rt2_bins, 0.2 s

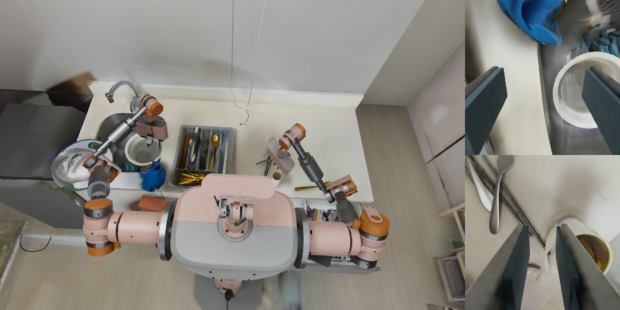R 415 -196 139, 19 -7 -98, -78 -62 -10, 17. L 496 405 130, -17 6 -98, 14 99 4, 51. Camera -189 10 1293, 49 1 -87, 5 -100 2

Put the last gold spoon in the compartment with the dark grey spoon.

0 117 88 126 122 130 99 172 128 128 128 128 128 128 90
